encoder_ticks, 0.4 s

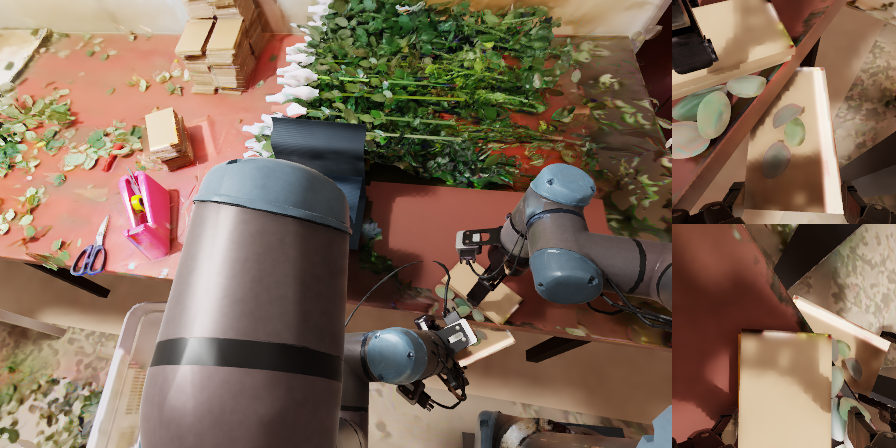R joints 83 -90 139 -126 -82 -57, 314 -172 19, -19 17 -97, -73 63 25, 87. L joints 2 -62 149 -202 -79 -201, 198 -111 -42, 20 -41 -89, -90 -45 0, 78. Camera 51 27 781, 47 14 -87, 9 -99 -11
2992,1020,3632,614,1113,1405,87,2068,1337,3740,-248,1148,-243,78

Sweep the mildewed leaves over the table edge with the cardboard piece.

2998,1014,3638,613,1114,1411,88,2072,1334,3773,-278,1146,-239,37
